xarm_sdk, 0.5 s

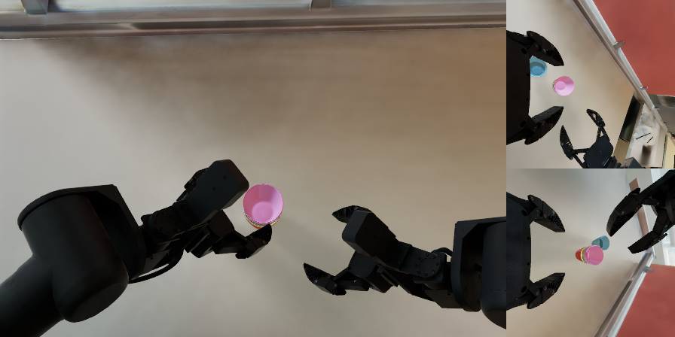R 273 -83 155, 35 54 -77, 84 -54 0, 98. L 330 43 226, 37 -52 -77, -81 -59 0, 98. Camera 161 40 971, 29 -1 -96, -3 -100 0
right.set_servo_cartesian([272.9, -83.3, 155.5, -179.9, -39.8, 57.0])
right.set_gripper_position(790)
left.set_servo_cartesian([329.9, 42.8, 225.6, 179.6, -40.1, -54.0])
left.set_gripper_position(795)

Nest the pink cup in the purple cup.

right.set_gripper_position(794)
left.set_servo_cartesian([327.7, 45.5, 227.8, 179.7, -39.8, -53.9])
left.set_gripper_position(790)
